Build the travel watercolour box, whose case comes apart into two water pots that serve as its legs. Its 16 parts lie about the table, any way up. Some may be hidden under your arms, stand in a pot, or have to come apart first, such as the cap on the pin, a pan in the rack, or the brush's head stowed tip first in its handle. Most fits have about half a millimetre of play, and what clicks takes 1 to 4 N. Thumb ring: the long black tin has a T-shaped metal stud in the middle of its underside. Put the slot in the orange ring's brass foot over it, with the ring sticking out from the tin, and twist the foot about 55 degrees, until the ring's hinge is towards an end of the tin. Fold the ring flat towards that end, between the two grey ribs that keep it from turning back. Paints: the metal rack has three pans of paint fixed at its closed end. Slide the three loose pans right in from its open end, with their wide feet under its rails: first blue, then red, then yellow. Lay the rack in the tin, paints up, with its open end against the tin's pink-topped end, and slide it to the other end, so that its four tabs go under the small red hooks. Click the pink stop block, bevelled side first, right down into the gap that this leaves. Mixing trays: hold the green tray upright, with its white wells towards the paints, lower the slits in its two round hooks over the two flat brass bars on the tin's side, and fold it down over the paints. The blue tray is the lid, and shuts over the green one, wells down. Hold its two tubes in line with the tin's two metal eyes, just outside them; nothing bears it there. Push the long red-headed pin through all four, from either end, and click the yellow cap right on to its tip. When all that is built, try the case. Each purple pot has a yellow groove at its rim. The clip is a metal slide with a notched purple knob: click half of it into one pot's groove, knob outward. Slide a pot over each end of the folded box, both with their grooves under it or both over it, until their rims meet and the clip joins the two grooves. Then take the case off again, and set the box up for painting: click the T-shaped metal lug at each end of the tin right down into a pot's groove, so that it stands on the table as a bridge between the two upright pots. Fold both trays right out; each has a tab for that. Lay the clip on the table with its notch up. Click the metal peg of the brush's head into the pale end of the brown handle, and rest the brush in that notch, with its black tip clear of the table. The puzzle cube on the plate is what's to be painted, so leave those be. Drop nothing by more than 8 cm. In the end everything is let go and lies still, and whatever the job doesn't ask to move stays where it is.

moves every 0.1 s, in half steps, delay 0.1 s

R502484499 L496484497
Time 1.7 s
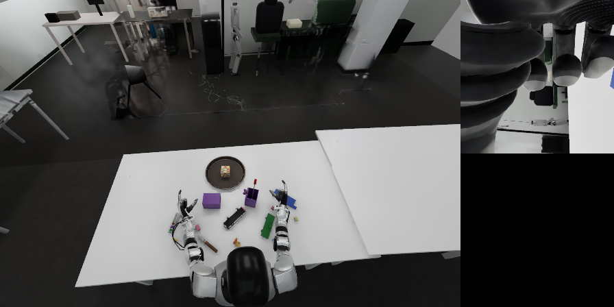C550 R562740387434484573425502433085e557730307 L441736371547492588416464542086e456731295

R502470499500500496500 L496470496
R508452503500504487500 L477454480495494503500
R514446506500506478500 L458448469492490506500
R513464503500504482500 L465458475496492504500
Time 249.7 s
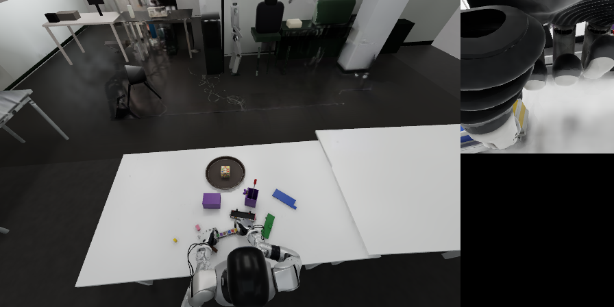C550 R504762334452587491525503403018e564736295 L480762326555581520471496596019e457737252

R497504495 L501502497
R497504495 L501502497
R497504495 L501502497
R498504496 L501502497
R500502496 L501502497
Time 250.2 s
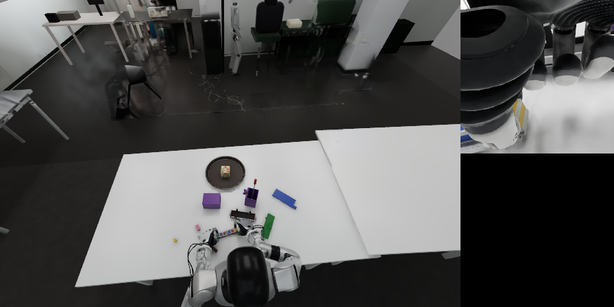C550 R504762334452587491525504403018e564736295 L480762326555581520471496596019e457737252

L501502497
L501502497
L501502497
L501502497
L501502497
R499502498 L501502497
R497502499
R497502499500500500514
R497500499500498500514
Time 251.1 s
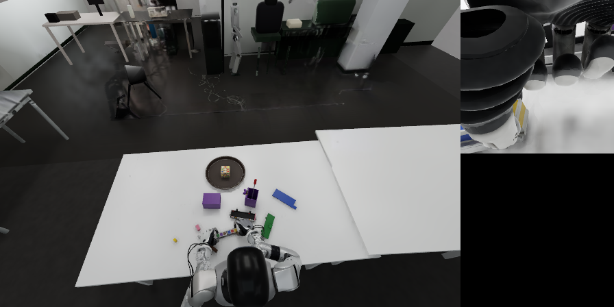C550 R504762334453588491525504403018e564736295 L480762326555581520471496596019e457737252

R500502500500500500510
hold
R499498503
hold
R510500506
R519502511
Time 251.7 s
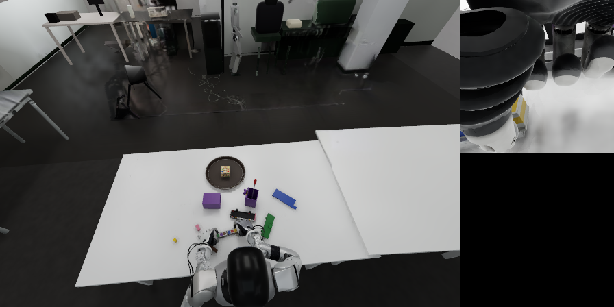C550 R504763333453588490527503404024e564736295 L480762326555581520471496596019e457737252

R527502514
R530500516
R518496513501502502474
R504492509504500503474
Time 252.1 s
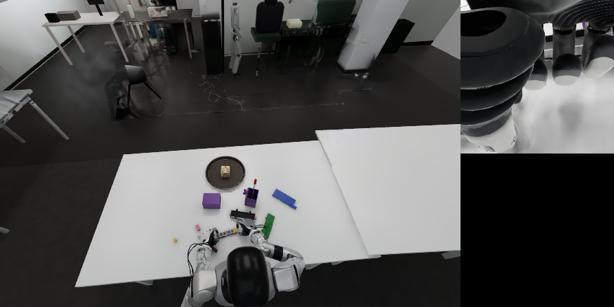C550 R508764334454588489527502404015e567735294 L480762326555581520471496596019e457737252

R501494506
R501494506
R501494506
R504494507
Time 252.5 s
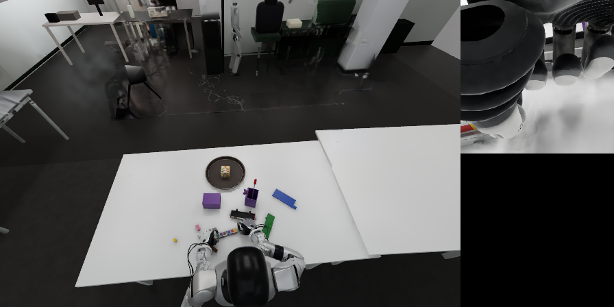C550 R508764334453588489527502404000e567735294 L480762326555581520471496596019e457737252

R495496503
R487496500
R480498496
R480498496
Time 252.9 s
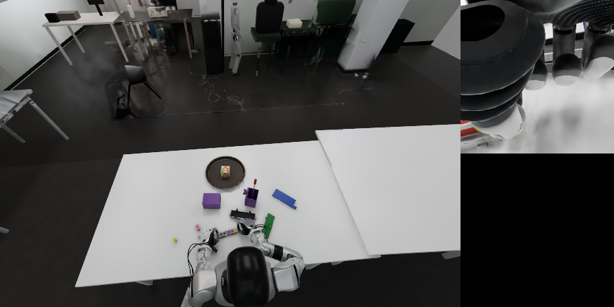C550 R507763334452587489526502404000e567735294 L480762326555581520471496596019e457737252

R483498497
R483498497
R488498499
R494500501
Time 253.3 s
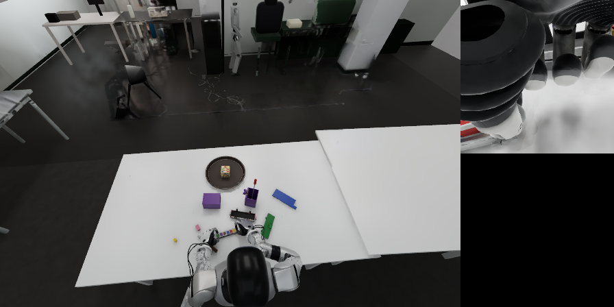C550 R505763334453588490525503403000e564736295 L480762326555581520471496596019e457737252

R496498500
R496498500
R503496501
R508496503
R508494503
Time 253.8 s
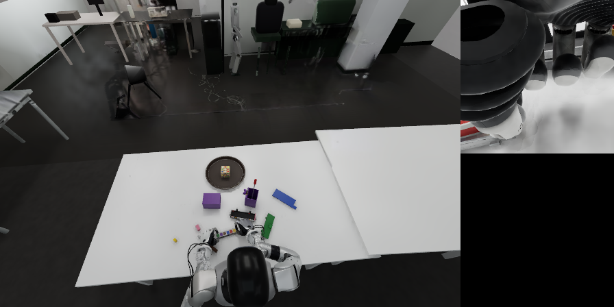C550 R505764334453588490526503403000e564736295 L480762326555581520471496596019e457737252

R511494504
R513496503
R512496501
R507496501
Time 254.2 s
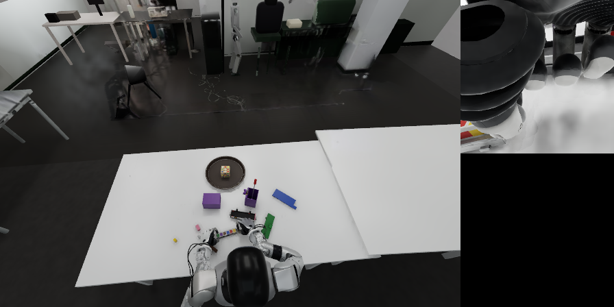C550 R507763335454588491526504404000e566735295 L480762326555581520471496596019e457737252

hold
hold
hold
hold
hold
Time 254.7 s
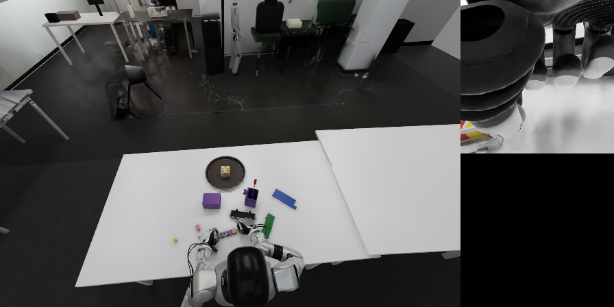C550 R507763335453588491526504404000e567735295 L480762326555581520471496596019e457737252

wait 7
R508486503500500500540
R513474505500500500540
R531460514500506500540
R542450522501512502528
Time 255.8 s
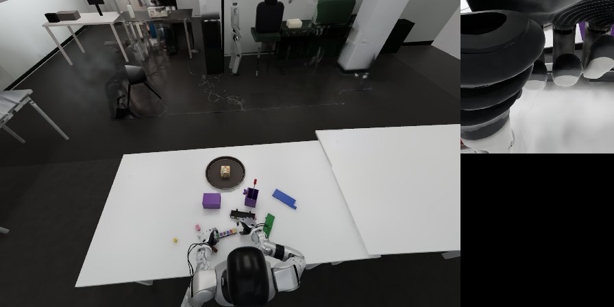C550 R510760335453588490526503404039e569734295 L480762326555581520471496596019e457737252

R555450531501522502516 L499502498499506498490
R560454535499526503505 L500502500500512500490
R557462534499526503500 L500500500498514501490
R561474537499530503500 L500500500498520501490
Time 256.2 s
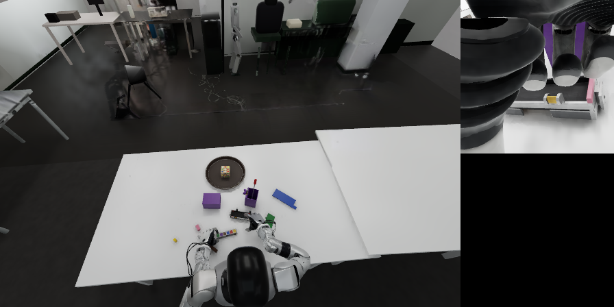C550 R519753340452588495514502401059e573730295 L480762326556581518475496597019e455736253

R565484541499534503500 L498500501498526501490
R550490533501528502500 L500500500500520500490
R544506534500528500500 L500500500499522498490
R540520536498530501500 L502500499499526498490
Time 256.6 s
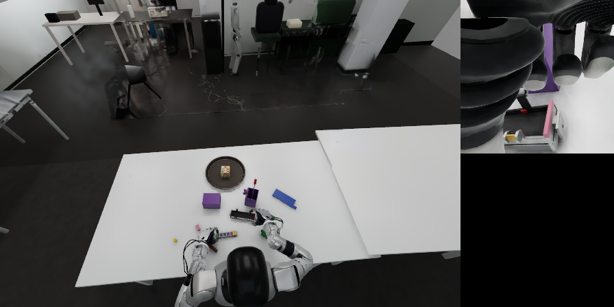C550 R528750345450587502498502400059e575729294 L480762326557582510488496599019e451735255

R528532533498526501500 L502500499497528499490
R513538527500518500500 L502500499499524498490
R505526515501508497500 L501500497499518498490
R504512509 L503500496499512498490
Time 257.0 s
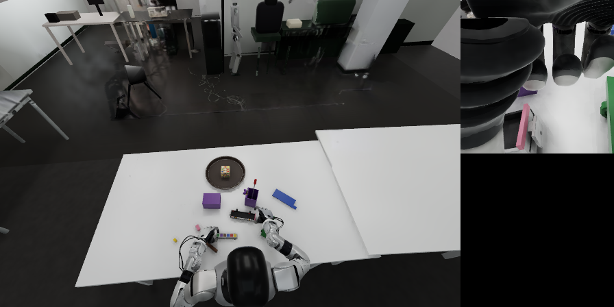C550 R531755350450586508485500401059e573732293 L480762326557582502503496600019e447733258

R504504504 L503500496497506499490
R504502503
R502500504
R502500504
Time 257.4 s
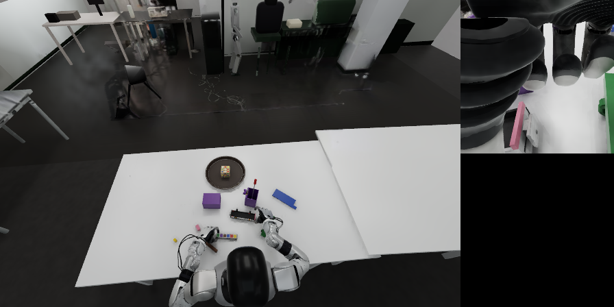C550 R532756350451587508484500401059e572732293 L480762326558582500506496600019e446733258

R504500503 L501500497499502498519
R502498504 L501500497499502498519
R502498504 L502500499499502498511
L503494505
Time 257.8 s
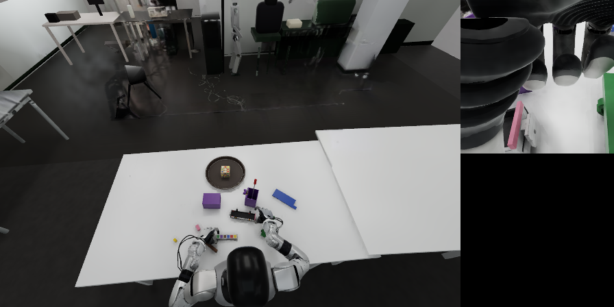C550 R532757350451587508484500401059e572732293 L480764325558582496506501600029e446733258

L504490507506502499500
L504490507506502499500
L502490508
L504490507
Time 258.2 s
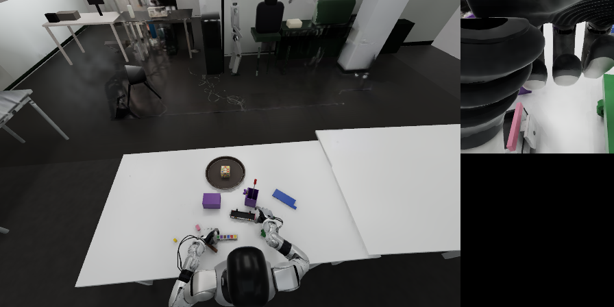C550 R532757350451587508484501401059e572732293 L480765325558582496506501600029e446732258

L492480506504500500511
L482470504503500501511
L488460504501500511506
L499458503501500520500
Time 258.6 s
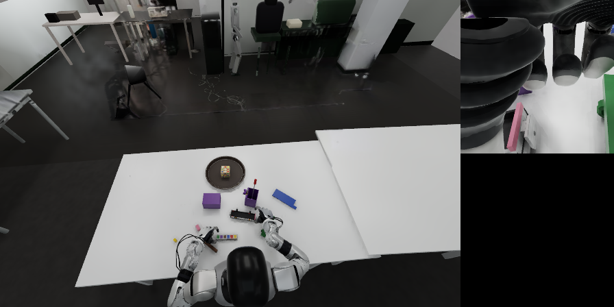C550 R532757350451587508484501401059e572732293 L479761325557582497507499600038e445732259

L518462505503502532500
L528472502502502539500
L522484500501500529500
L521494498501498524500
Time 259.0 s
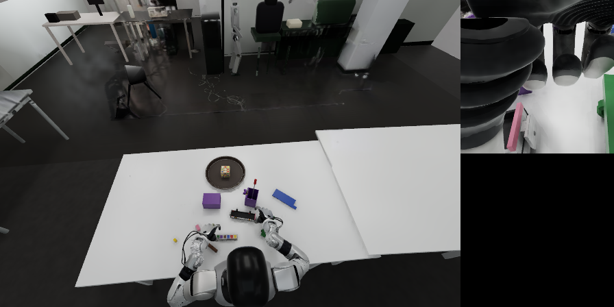C550 R532757351451587508484501401059e572732293 L482755326543590496510500600038e444732263

L521502498500500522500
L525500501503500523500
L515502499502500517500
L509506500503500510500
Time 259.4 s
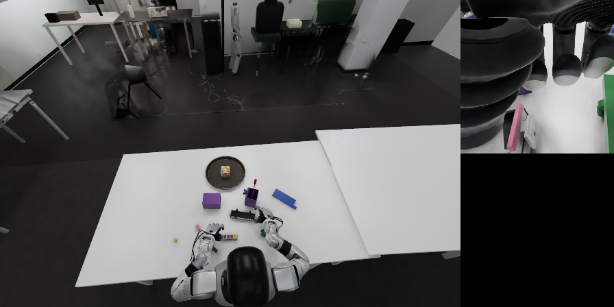C550 R532757351451587508484501401059e572732293 L486754326531595496511501599038e446734268

L506510499501500506500
L508512503503498505500e518512496
L508514503503498505500e519514497
L507516501502500508500
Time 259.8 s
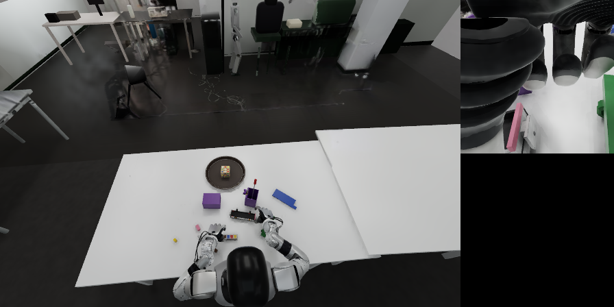C550 R532757351451587509484501401059e572732293 L488756326528596496510501599038e448735269

L503512501501500506500
L501506502
hold
hold
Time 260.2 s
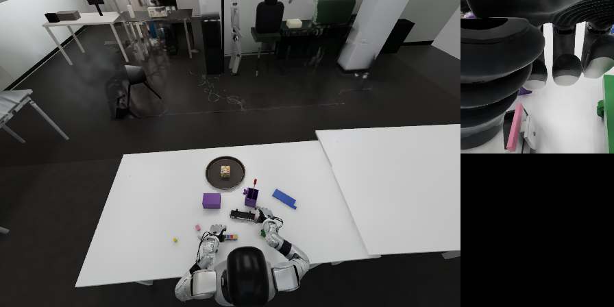C550 R532756351451587509484501401059e572732293 L488758326526596496511501599038e450736268

hold
R494510501 L502506499501492502500
R486522503 L501512497501484502500
R483530502 L502518495501482502500
R482532500 L500520496501482502500
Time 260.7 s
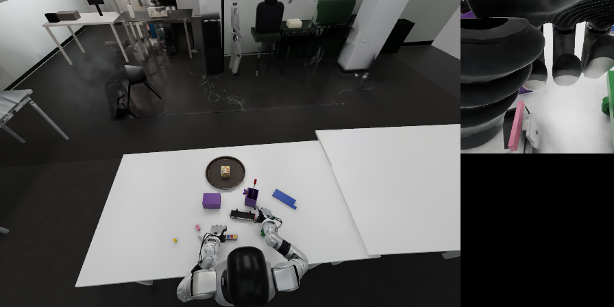C550 R531758351451587509484501401059e571733293 L489759325526597498506501600038e452738267

R489522496 L504522498501490502500
R495514494 L504522500
R497508495 L504518500
R497508495 L504510498
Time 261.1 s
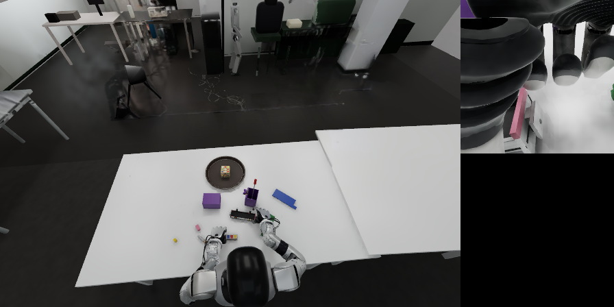C550 R529761352451587510484502401059e569734293 L489762325525597500500500600038e455739266

R497508495 L503504496
R496506493498500501460 L503502496499500498460
R497504495498500501460 L501502497499500498460
R498502496498500501464 L502502499499500498484
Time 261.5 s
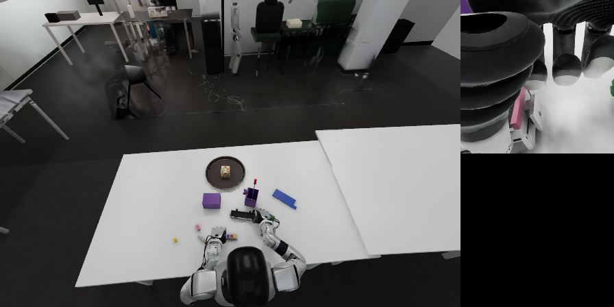C550 R529761351451587509484501401039e569734293 L489763325525597500499500600019e455739265

R499502498498500501464 L502500499500500500484
R499502498498500501464 L501500497500500500484
hold
hold
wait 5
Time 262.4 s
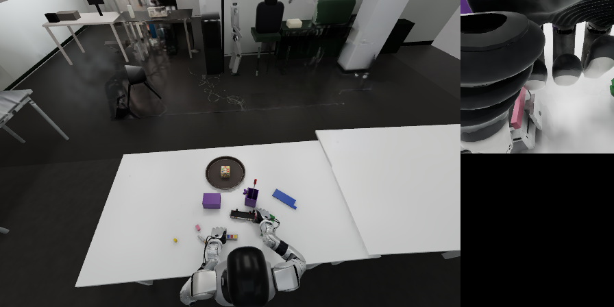C550 R529761351451587509483501401039e569735293 L490763325525597500499500600019e455739266

L501482506
L502466513
L513444531502502499490
L522434545503502496490
L541430565503506492490
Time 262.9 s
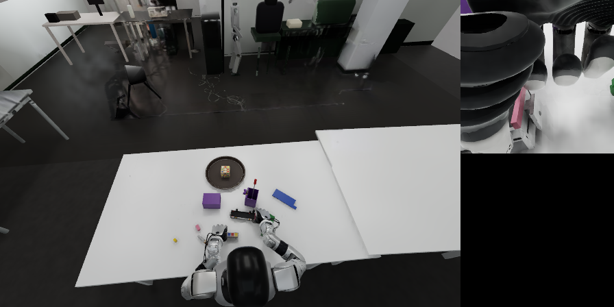C550 R529761351451587509483501401039e569735293 L492757328526597499502501600019e456739271

L552434573500508491490
L553456572498508492490
L549478563495506494490
L545490558495506494490
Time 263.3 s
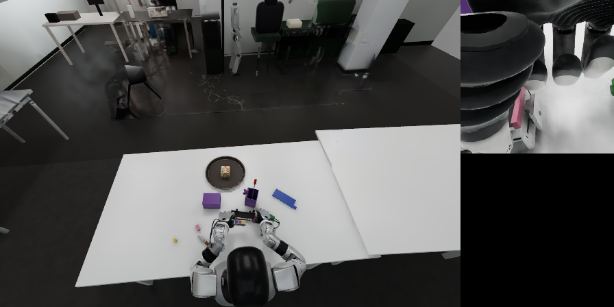C550 R529761351451587509483501401039e569735293 L501746340531595499507499600019e462738288

L529492541497504495490
L524502535500504496490
L525506537502504495490
L528506539502506495490
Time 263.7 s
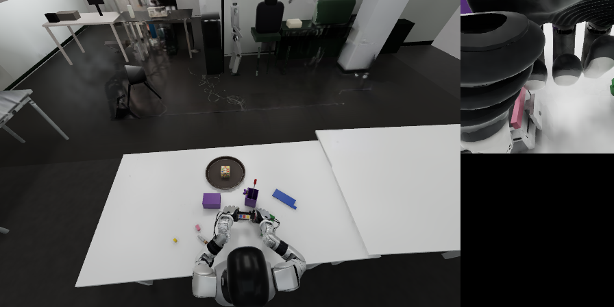C550 R529761351451587509483501401039e569735293 L507746347533594496510501599019e467736294

L523504533503504496490
L518502527
L515502522503502496490
L511504517
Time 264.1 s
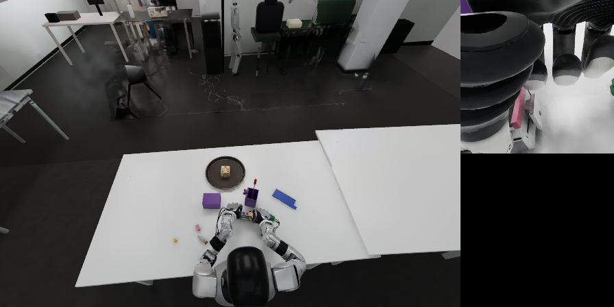C550 R529761351451587509483501401039e569735293 L511748351534594495512501599019e470735296

L510504515
L509504513
L509504513
L506502513
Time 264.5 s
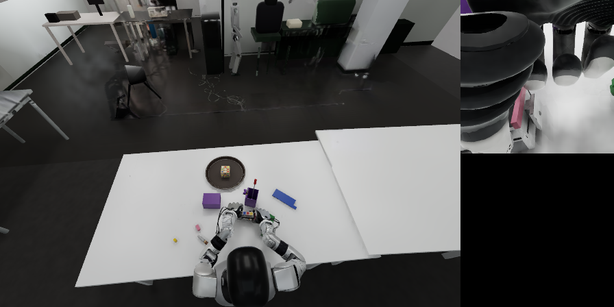C550 R529761351451587509483501401039e569735293 L512751352534594495512501599019e471734296

L505498511
L504494509
L505492506
L505490506
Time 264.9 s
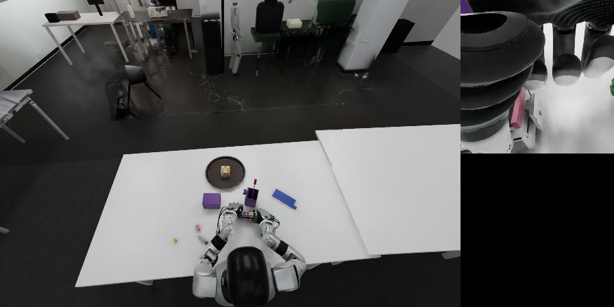C550 R529761351451587509483501401039e569735293 L512752353534594494512501599019e472735296

L505490506
L505490506
L503492505
L502494504
L502496504
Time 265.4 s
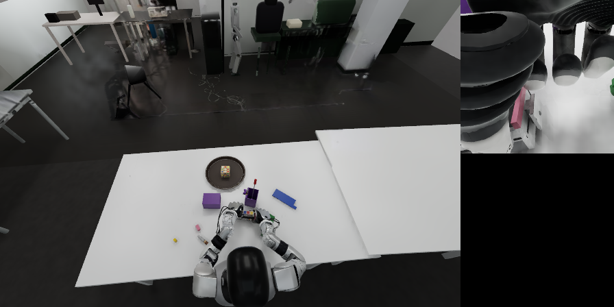C550 R529761351451587509483501401039e569735293 L513751353535593495513500599019e472734297

hold
hold
hold
hold
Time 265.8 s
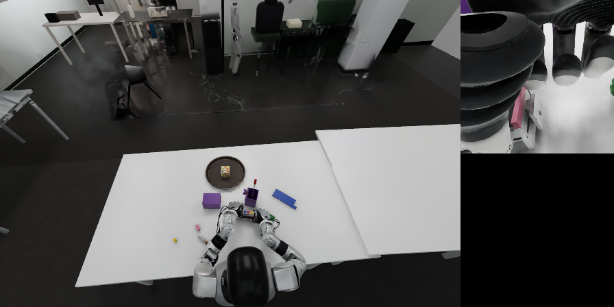C550 R529761351451587509483501401039e569735293 L513751354535593496513500599019e472734297

L502502499499502498490
L504506498500504496490
L503510496
L501516497
L497516499499500503490
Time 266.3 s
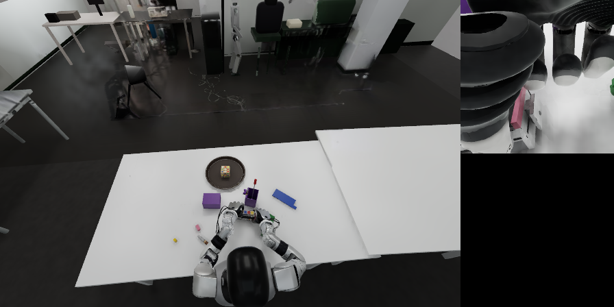C550 R529761351451587509483501401039e569735293 L513751354537593496514499599019e472734296

L497518499500500504490
L499520498
L499522498
L496524497
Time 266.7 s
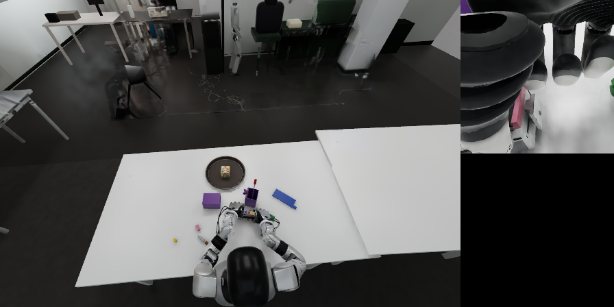C550 R529761351451587510483501401039e569735293 L514753354536593497515498599019e472735296

L495526498
L493524499
L492520497495498503490
L491518495495498503490
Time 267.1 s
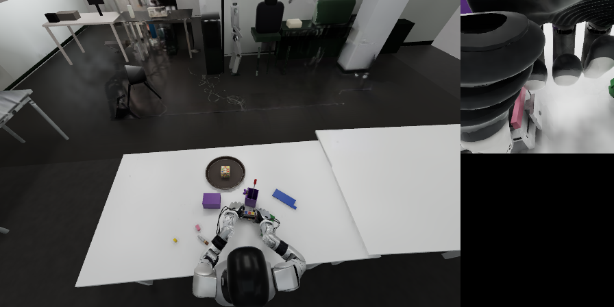C550 R529761352451587510483501402039e569735293 L515754355536593498516496599019e472735296

L491516495495496503490
L491516495495496503490
L489518496495496503490
L491518495495498503490
L491518495495498503490
L491518495495498503490
L491518495495496503490
L491518495495496503490
L491518495495496503490
L491518495495498503490
L496508497499496507490
L500496500504494512490
L498496501504490522490
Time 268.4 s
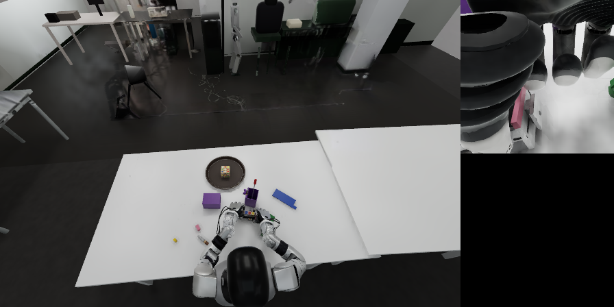C550 R529761352451587510483501401039e569735293 L515754354535594497515497599019e473735296

L498490501509486527490
L494492501505492511490
L489494501499498494490
L491494500495504480490
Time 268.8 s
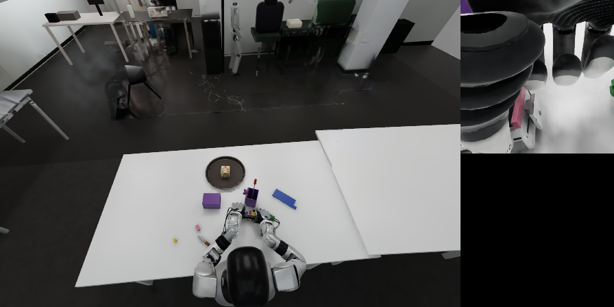C550 R529761351451587509484501401039e569735293 L515753354526596500512497599019e475734297

L490496498493506477490
L495496498495506480490
L496496497496504484490
L497498499498502492490
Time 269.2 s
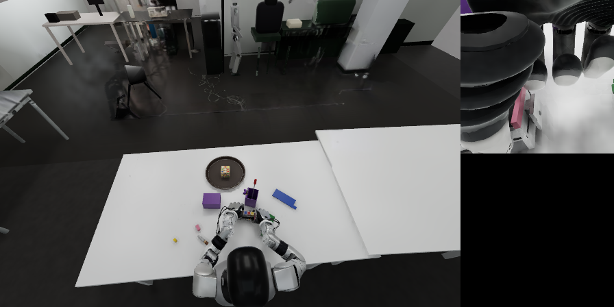C550 R529761351451587509484501401039e569735293 L513753354537593496514499599019e472735296

hold
hold
hold
hold
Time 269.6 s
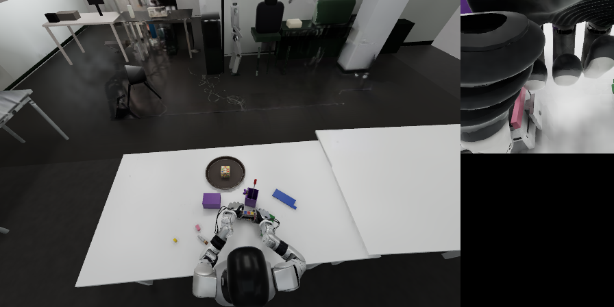C550 R529761351451587509484501401039e569735293 L513752354539592495514499599019e471735296

hold
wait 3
L500502496502504499490
L499502494504508498490
L501500493504510498490
